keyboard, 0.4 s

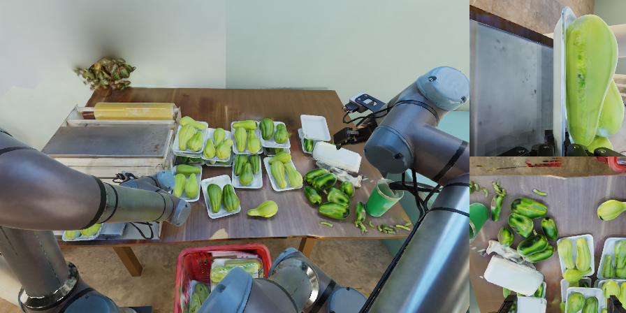R 350 478 512, -2 88 47, -100 -2 -1, 88. L -473 844 526, -84 55 -1, -55 -84 -1, 9. Camera 898, 2 72 69, 100 -3 0

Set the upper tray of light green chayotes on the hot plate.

L> x1
